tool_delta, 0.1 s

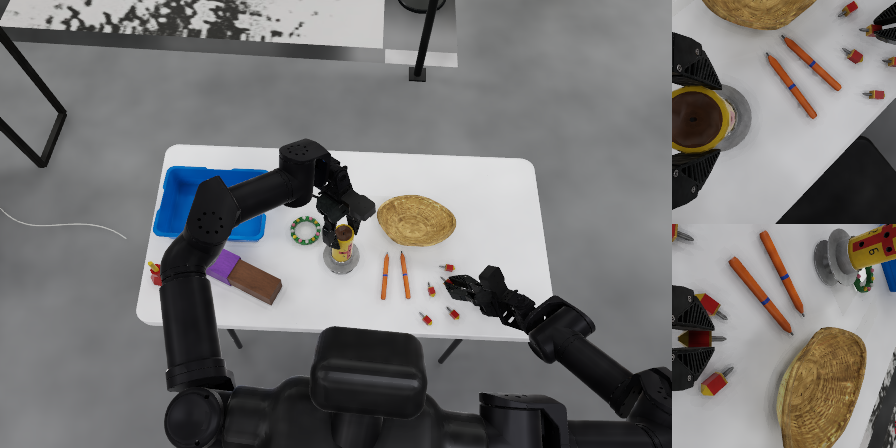R 345 1246 423, -50 70 50, 71 0 71, 16. L 37 1122 508, 17 97 -19, -73 -1 -69, 56. Camera 1298, 1 90 44, 100 -1 0

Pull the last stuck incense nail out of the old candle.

R485509498496500504485 L500500500500500500487
